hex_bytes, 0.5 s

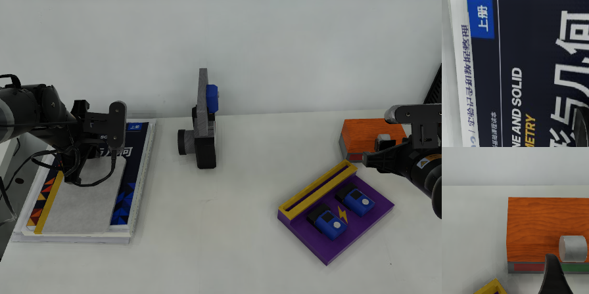R 277 483 437, 0 50 87, 100 0 0, 40. L -260 511 463, 2 90 43, -2 43 -90, 0. Camera 581, -3 74 67, 100 4 0

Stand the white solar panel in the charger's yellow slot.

7F18028008008008009828038C17AB7F380F7FFFFF
